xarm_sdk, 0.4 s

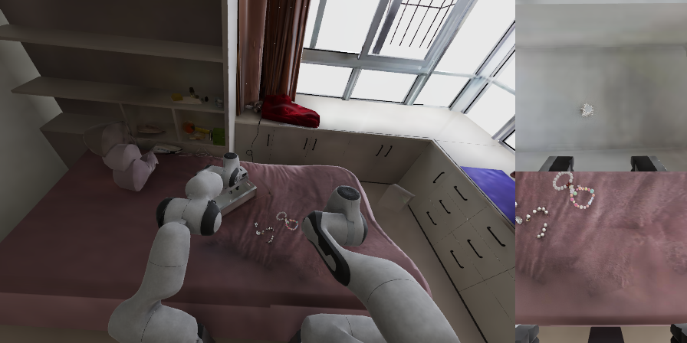R 337 -280 356, 4 2 -100, -1 -100 -2, 78. L 729 145 137, 2 -1 -100, 66 -75 2, 36. Camera -111 -7 1148, 71 1 -71, 4 -100 3
right.set_servo_cartesian([337.1, -279.7, 356.0, -179.0, -2.1, -0.5])
right.set_gripper_position(847)
left.set_servo_cartesian([728.6, 144.7, 137.1, 178.9, -0.7, 41.4])
left.set_gripper_position(389)

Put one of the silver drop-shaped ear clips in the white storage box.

left.set_servo_cartesian([663.1, 95.4, 148.5, 179.0, -0.3, 42.8])
left.set_gripper_position(485)
